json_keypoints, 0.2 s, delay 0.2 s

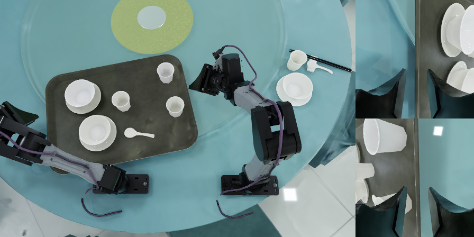R 357 -39 54, 48 65 -59, 12 -71 -69, 34. L 226 564 62, 71 -37 -60, 16 -74 65, 32. Camera -124 -4 1003, 35 3 -94, 1 -100 -3
{"right": {"points": [300.0, -116.8, 124.5, 354.0, -19.5, 72.3, 360.2, -57.5, 35.2]}, "left": {"points": [140.5, 608.4, 133.7, 229.7, 544.2, 78.8, 221.4, 583.1, 44.8]}}

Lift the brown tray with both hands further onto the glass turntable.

{"right": {"points": [299.0, -112.1, 117.6, 352.0, -13.1, 67.7, 359.4, -50.1, 30.4]}, "left": {"points": [142.9, 601.6, 118.9, 231.6, 533.3, 68.4, 223.6, 570.4, 31.7]}}
